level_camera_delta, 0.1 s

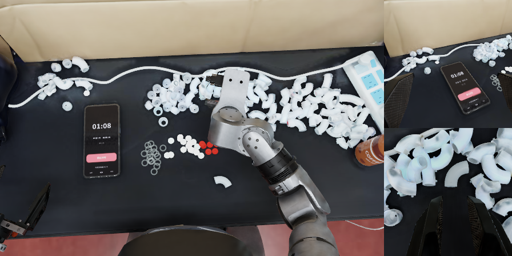R 76 727 233, 11 83 54, 98 -1 -19, 22. L -283 582 55, 35 26 90, 94 -4 -35, 82. Camera 766, 0 97 24, 100 1 0

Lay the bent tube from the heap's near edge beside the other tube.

R500510511501497500499
